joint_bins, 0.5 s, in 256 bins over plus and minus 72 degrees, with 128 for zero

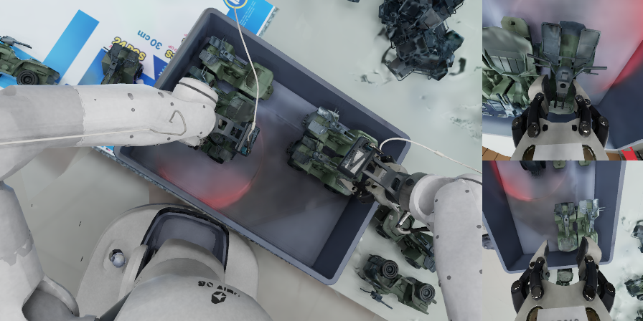R joints 70 -87 -98 -106 18 -51 -7, 414 -199 216, 16 41 -90, 95 -31 3, 55. L joints -25 -62 43 -102 7 -27 -37, 403 110 70, 6 -16 -98, -100 7 -7, 39. Camera 273 104 956, 11 -11 -99, 34 -93 14

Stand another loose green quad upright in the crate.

126 120 133 131 169 120 155 113 120 133 124 127 120 120 120 101
